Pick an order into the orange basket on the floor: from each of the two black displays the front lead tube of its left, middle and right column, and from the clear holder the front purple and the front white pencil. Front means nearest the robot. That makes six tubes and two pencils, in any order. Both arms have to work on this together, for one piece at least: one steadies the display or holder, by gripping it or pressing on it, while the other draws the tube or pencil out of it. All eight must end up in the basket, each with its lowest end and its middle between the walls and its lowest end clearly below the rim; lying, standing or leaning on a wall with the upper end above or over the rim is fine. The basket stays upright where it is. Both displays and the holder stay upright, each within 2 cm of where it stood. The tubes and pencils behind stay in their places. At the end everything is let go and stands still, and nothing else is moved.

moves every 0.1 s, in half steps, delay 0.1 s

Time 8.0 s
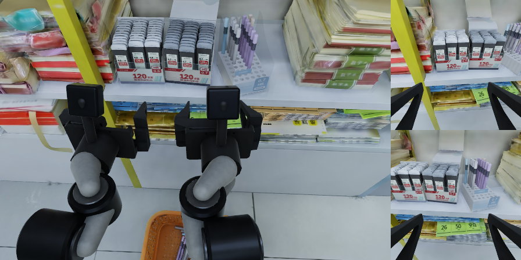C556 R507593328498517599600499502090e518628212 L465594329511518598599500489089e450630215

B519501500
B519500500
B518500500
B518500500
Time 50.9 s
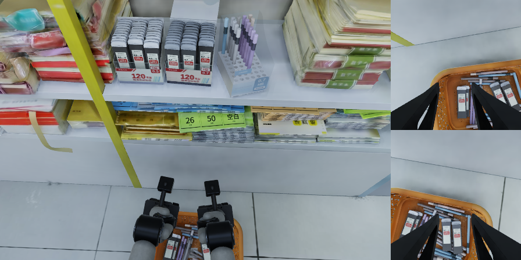C556 R513716319496585552599497513045e522656215 L476715321510585551598501479045e458655219

R510406534524500507500 L504398536526502491500
R508404534526498507500 L499400532526500493500
R509406528524498505500 L501400528526502493500
R505408526524498505500 L503400528524502493500
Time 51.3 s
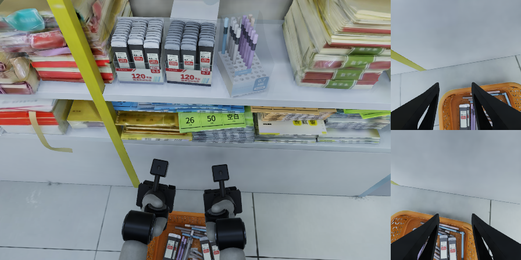C556 R516695327494573568599498512045e524657213 L475692330513572568598501480045e456656217

R505402528526498505487 L501400528524502493462
R507400528526498505487 L503394528526502491462
R507396528526496505494 L505386528528504491477
R507392528526496505500 L507386528526504493500
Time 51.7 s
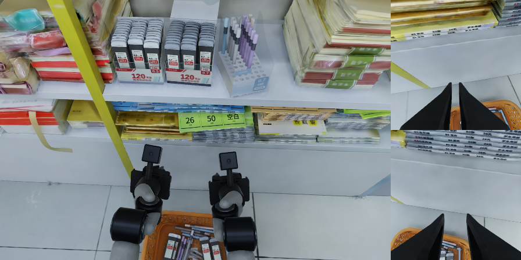C556 R519675332492560579599498512031e526657213 L474671335516559579598500480005e455656218

R509392526524498505500 L515388523524504493507
R509394522524496505500 L525386521524506493500
R513392517522496505500e523492523 L537388514522508493500
R515392515520496503500 L545386512520510491500
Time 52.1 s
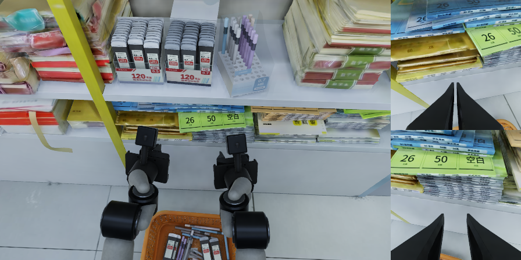C556 R520652337487545588599500514031e528655216 L476649340519544588598501478004e455654222

R515390511520496501500 L552388508518512491500e502480536
R514390507518494503500 L554392504516512493500e502478538
R510394504516492503500 L554394502516512495500
R512392503516492503500 L554394502516512495500
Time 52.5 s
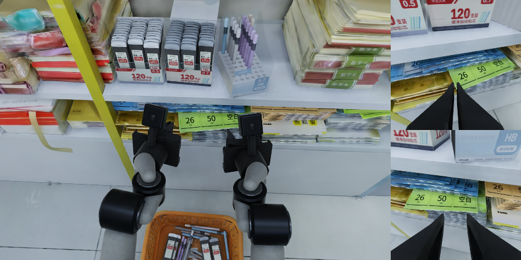C556 R523630339484532593599499517031e532652222 L486627342528531591596500471004e456650229

R508390504518490503500 L562396503514512495500
R512390505518490503500 L570398505512514493500
R515396523518488505500 L583416516504516496500
R520402539522488507500 L591432524498518500500
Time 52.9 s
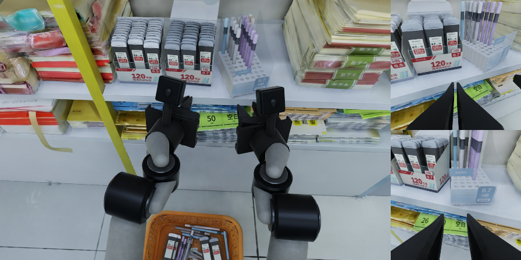C556 R526608341478520595597499523031e535647229 L498606343536521591593500463004e460643237

R516432547518488505500 L583450522496518502500
R508460542512488505500e515474527 L565462515496514500500
R508478536508492504500 L549480512494510502500
R509482528508494502500 L540490510494510500500
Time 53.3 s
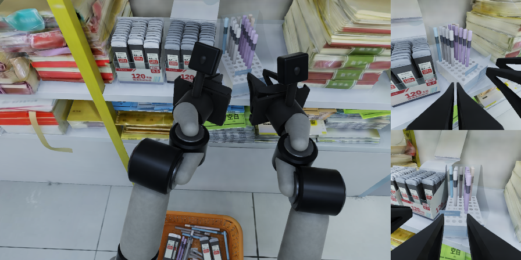C556 R530594349471508595596499530031e537641236 L513596348544523587589501454004e466632246

R505486522506494502500 L530492509496508500500
R505490520504496502500 L526490507498506500500
R501496512 L518494503
R500496508502496502500 L514496501498504500500
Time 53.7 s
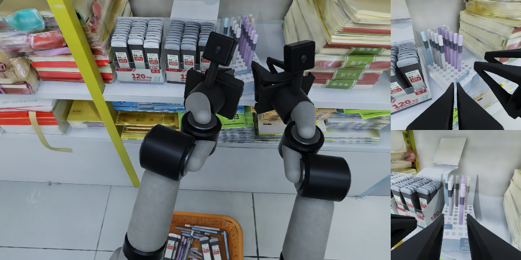C556 R531591354469504595595498532031e538638239 L518594349547525584587501451004e468628248

R500496510502496504500 L514498503498506500500
R505496512504496504500 L518496503496506498500
R501494512504496502500 L518494503
R503496512 L520494503498504500500
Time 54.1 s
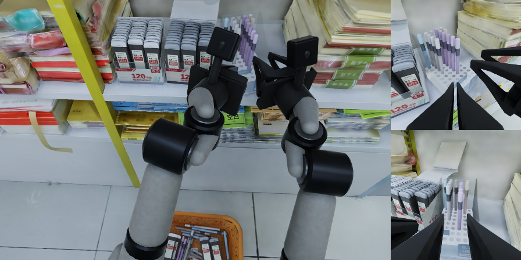C556 R532590356467502594594499533031e538637240 L520594350548526583586500450004e469626249

R500496508502496502500 L516496501
R500498504 L510498500
R498504502 L504500500
R498504502 L504504500
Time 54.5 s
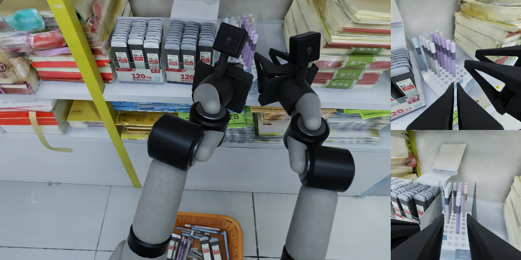C556 R532589357466500594594498534031e539636240 L522592351549527583586500449004e470624250

R498504502 L504504500
hold
hold
hold
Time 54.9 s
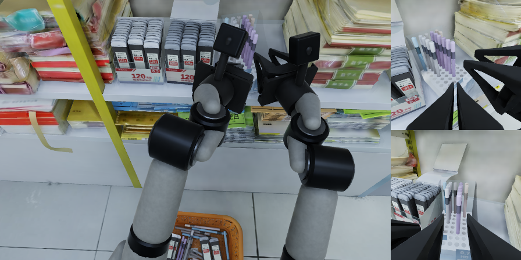C556 R532589357465500594594499535031e539636241 L522593351549527583586500449004e470624250

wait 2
R495500520 L511506516
R492500536 L517510527
R490498538 L519512527
R495494524 L511504516
R499496518 L506508510
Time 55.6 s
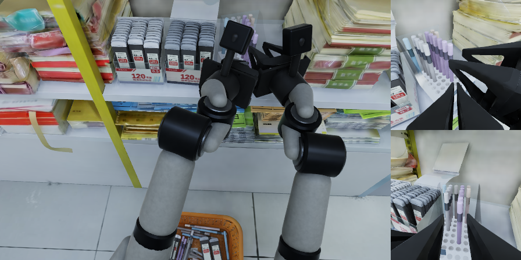C556 R530589363463500593593500537031e538632244 L525595355550527582585499448004e471622251

R501498520 L504512510
R499498520 L504516510
R497496516 L506514506
R498496508 L504512502
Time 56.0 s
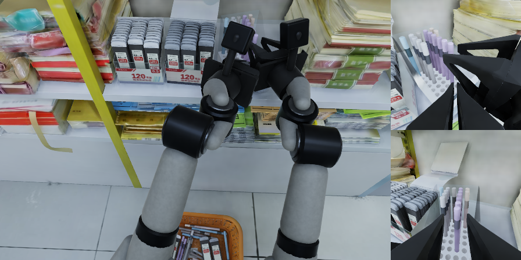C556 R530589367464500593593500536031e537630245 L526597357550527582585499448004e472621251

L502516500e486506501
L500516500e486506503
L498522500
L498518500
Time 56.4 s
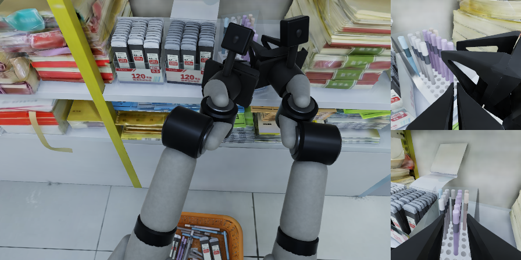C556 R530589367464500593593500536031e537629246 L527597357551526582585499448004e471621251

L498514500
L498514500
L498514500
L498514500
L498514500
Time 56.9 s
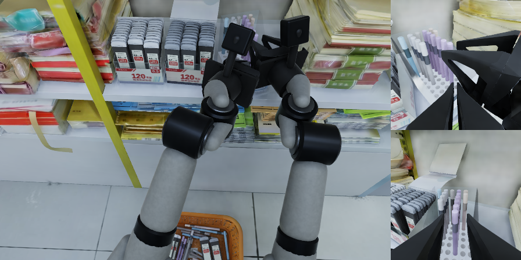C556 R530589367465500594594500535031e537629246 L527597357551525582585499448004e470621251

L498512500
L498512500
L498512500
L498512500
R498500500 L498510502
R496500502 L498510500
R498500502500500500475 L498510500
R498504502500500500475 L498510500
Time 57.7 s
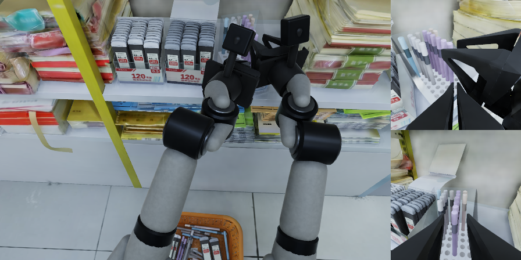C556 R530588367465500594594499535025e537629246 L527597357550525583585500448004e470622251

R498506502500500500488 L498510500
R500506502 L498510500
R500506500 L498510500
R500506500 L498510500
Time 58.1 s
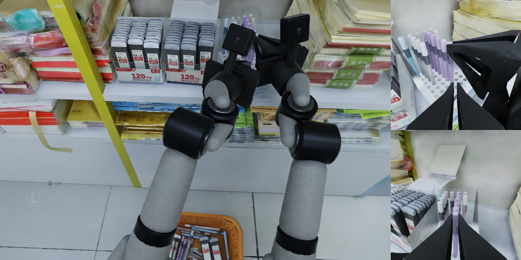C556 R530588368465499594594499535007e537629246 L527597357550525583585500448004e470622251

R500484500 L498510500
R500462500 L498510500
R500442500 L498510500
R496432498 L498510500
R500450498 L498510500
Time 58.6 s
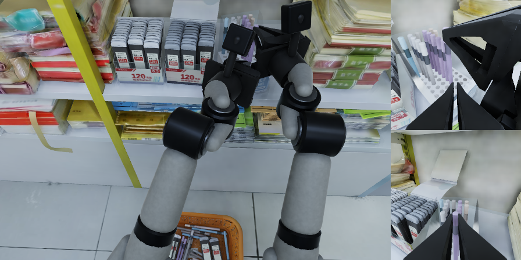C556 R529581368465500594594499535007e537625248 L527597357550525583585500448004e470622251

R500468500 L498510500
R503484486504500504500 L498510500
R503490472510500506500 L498510500
R505468470510500506500 L498510500
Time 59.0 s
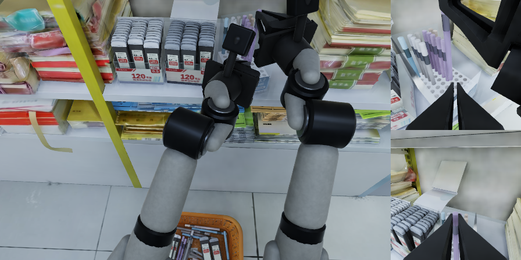C556 R529574366465497594594498535007e537622250 L527597357550525583585500448004e470622251

R503446478508498506500 L498510500
R499426480510498506500 L498510500
R500442454508498504500 L498510500
R501478432500498500500 L498510500
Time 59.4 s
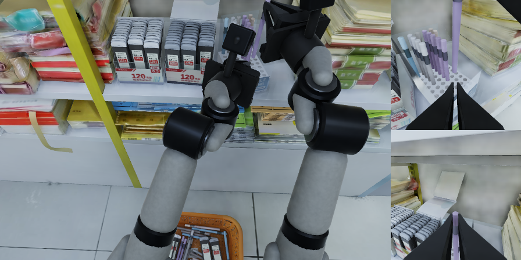C556 R530565361466491594594498534007e536623250 L527597357550525583585500448004e470622251

R507500424496498498500 L498510500e490500502
R508512452494498498500 L498510502e490500504
R499508476496500500500 L498498502
R495506486496502500500 L498486502
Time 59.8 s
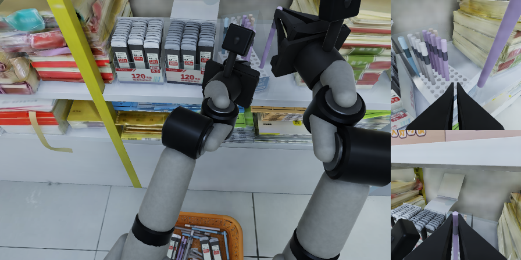C556 R533563350467493594594499533007e538627247 L527597357550525583585499448004e469621252

R495502486498506500500 L496476498
R495504486498506500500 L498464492
R497506488 L469458487506494496500
R500504490498504500500 L441458485512488493500
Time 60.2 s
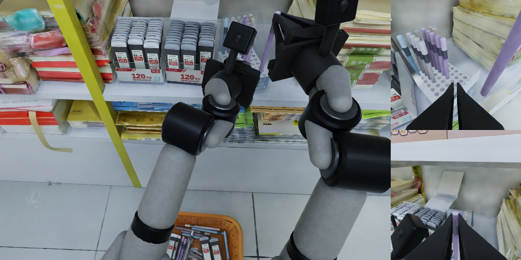C556 R532563348470495595595499530007e537627247 L526596356550528582586500448004e469621252

R500504492 L425466485514484493500
R496502492500502500500 L446488492508488496500
R498504492498502500500 L446488500508486496540
R496504492498504500500 L434480505510480496540
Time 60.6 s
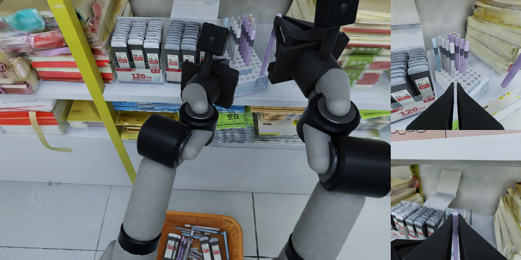C556 R532564347473496596596499527007e537628247 L514593355543522587590499456011e466626250

R498502490 L420476508512478495527
R496502492 L444480506510484498507
R500504492498502500500 L444482510510484500500
R500504492498504500500 L433480515510480498500
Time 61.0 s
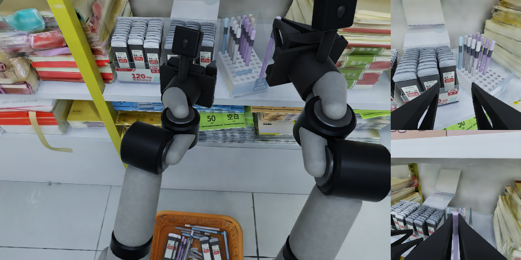C556 R532565346475497597597500525007e536628247 L503593356533518592594499466044e464629248

R496502490498504498500 L421480520510476498500e508508494
R496502492e508502498 L443484513508482500500e514506495
R498502492 L460482508508486498500
R498502492500502500500 L460472510510486496500
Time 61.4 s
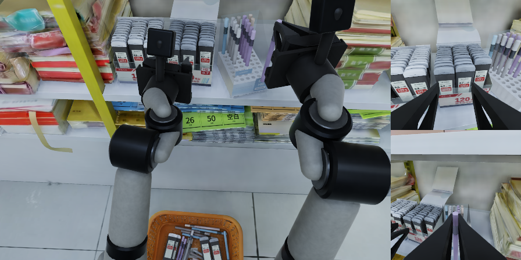C556 R532565345478499598598499522007e536628247 L489594360520516597598501480044e464631247

R500500492 L460472510510486498500
R496502492 L460478508508486498500
R498502494498500500500 L470484507506488498500e520498497
R498504494 L472484505506490498500e522498497
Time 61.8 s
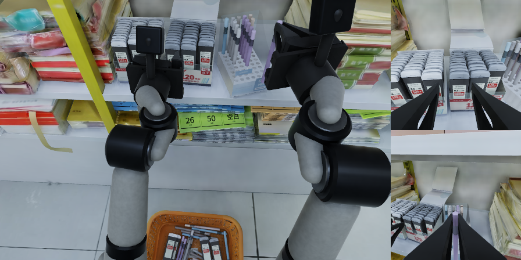C556 R532565344479499598598499521007e537629246 L483593361512513599599500488044e465631247

R496500494 L486482503506496498500
R494498494 L486480503506496500500
R496500494 L482478505506494500500
R496500494500500500500 L482480505506492498500
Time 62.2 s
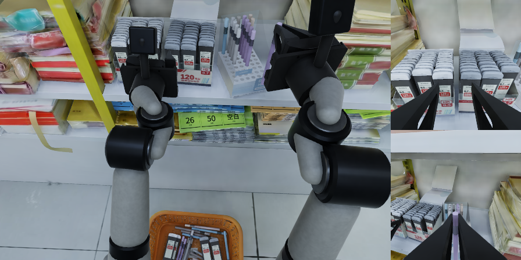C556 R532565344480500598598499520007e537629246 L479593362507512599600501492044e467632246

R498502496 L484480503506492498500e520494501
R498504498 L488476501506494498500
L494482500
L496482500
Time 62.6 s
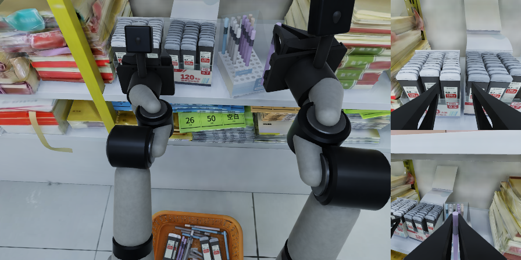C556 R532565343480500598598499520007e537629246 L477593363503511599600500497044e469631246

L498482500
L498482500
L498482500
L498486498
L498490498
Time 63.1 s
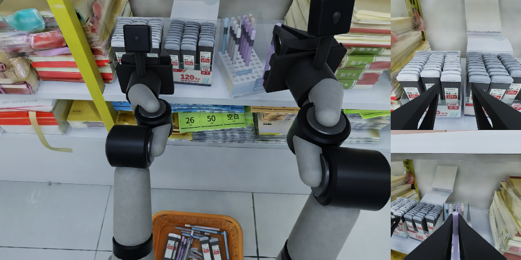C556 R532565343480500598598499520007e537629246 L477592363503511599600500497044e469631246

L500494500
L500496500
hold
hold
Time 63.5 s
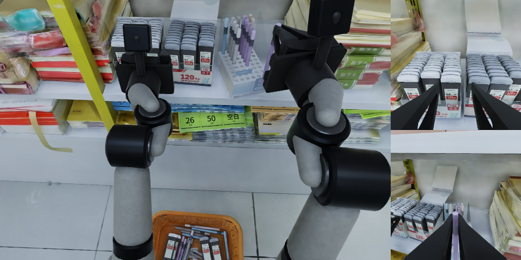C556 R532565343480500598598499520007e537629246 L477592363503510599600499497044e469631246

hold
L493480516500500500463
L486462535500500500463
L496468542500500502477
L510486542
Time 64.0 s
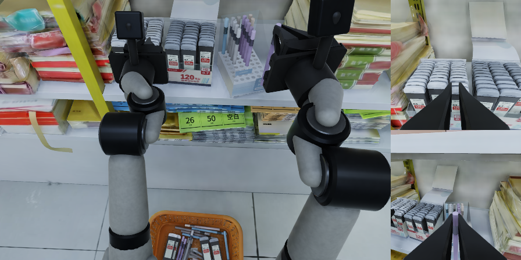C556 R532565343480500598598499520007e537629246 L474587368502510599600499498005e469627249

L509510526500502500506
L500522508498500500505
L502534502
L502540500
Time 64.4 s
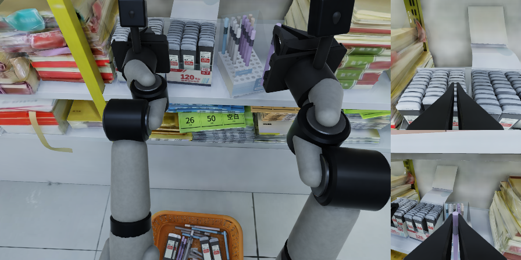C556 R532565343480500598598499520007e537629246 L475587372503509600600500497004e470623251

L500532500
L502522500
L502516500
L502516500
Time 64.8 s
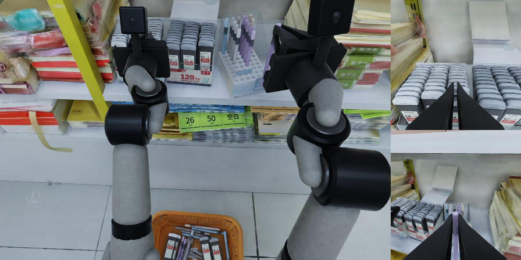C556 R532565343480500598598499520007e537629246 L474589372503509600600499497004e470624250

L500516494
L499516486
L497516482
L495514482
L495514484
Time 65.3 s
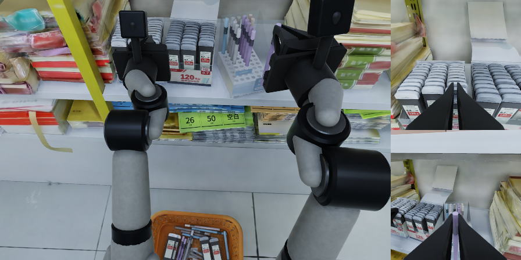C556 R532565343480500598598499520007e537629246 L475590369503509600600499497004e469626249

L495512484
L498496490
L498478496
L498482496498500500540
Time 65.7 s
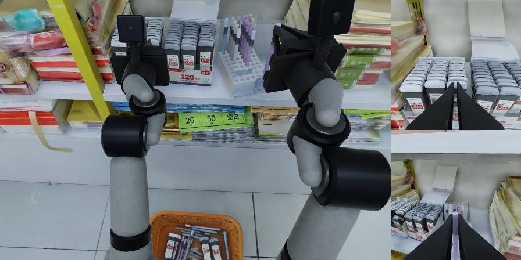C556 R532565343480500598598499520007e537629246 L475590367503510599600499497004e469628248

L500484494502500500540
L497508484500500500529
L501522476498500500510
L501526482
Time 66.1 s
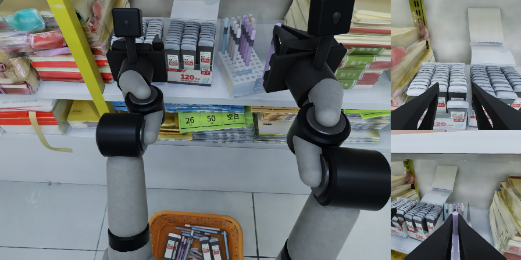C556 R532565343480500598598499520007e537629246 L474586365503509600600499497046e469628248

L498528494
L496524498
L500524498
L500518498
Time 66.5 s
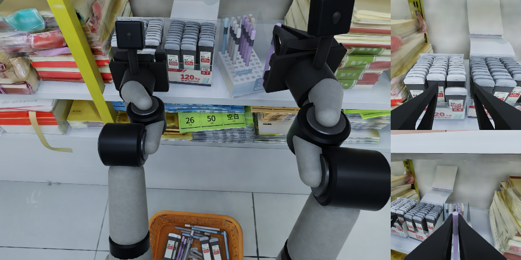C556 R532565343480500598598499520007e537629246 L475591363504510599600499496047e469631246

L498518498
L496518500
L498518500
L498512500
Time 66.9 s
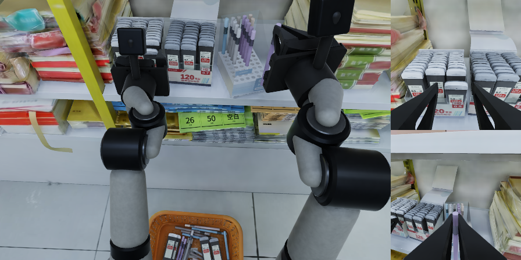C556 R532565343480500598598499520007e537629246 L474594363504510599600499497047e469632245

L500508500
L498504500
L498504500
L498504500
L500504500
hold
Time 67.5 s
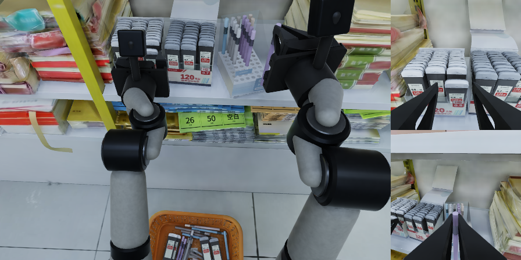C556 R532565343480500598598499520007e537629246 L474594363503510599600499497047e468633245

hold
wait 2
L502510508506502500500
L507518516512506499500
L507526512506506500500
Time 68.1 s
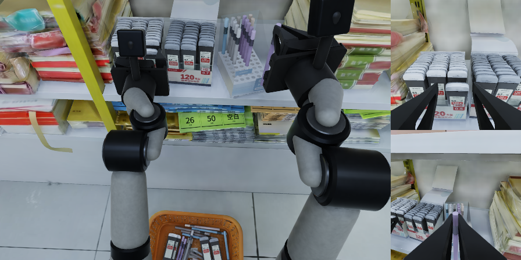C556 R532565343480500598598499520007e537629246 L474593364503505600600500497047e468633245

L504520504
L502504502500502500479
L504500502500502500479
L504500502500502500489
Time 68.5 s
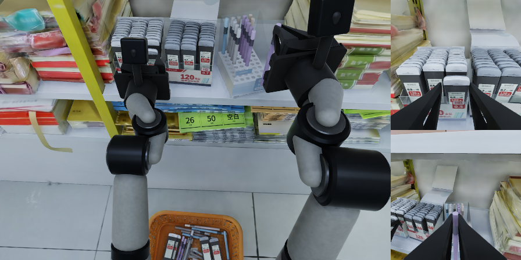C556 R532565343480500598598499520007e537629246 L474597365504505600600500496035e467635243

L504500502500502500495
L502500500500502500495
L502500500500502500495
L502472496500502498505
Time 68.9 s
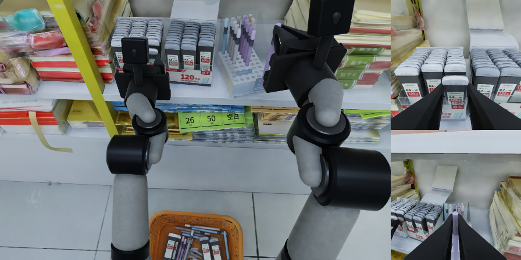C556 R532565343480500598598499520007e537629246 L475597365505505600600500495032e467635244

L502442492
L501400482
L501374474
L499414482
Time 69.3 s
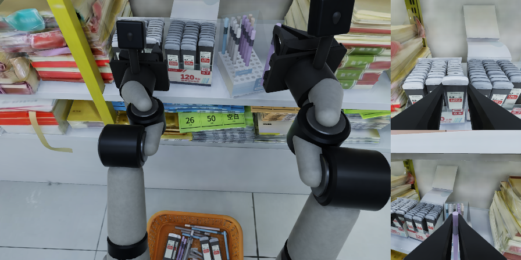C556 R532565343480500598598499520007e537629246 L475586363506506600600500494032e468631247

L500466492
L496510500
L494516502
L494512500
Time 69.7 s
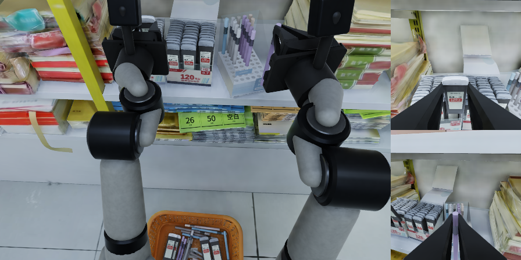C556 R532565343480500598598499520007e537629246 L477575361507503600600499493032e469626250

L494510500
L494508500
L496504500
L496504500
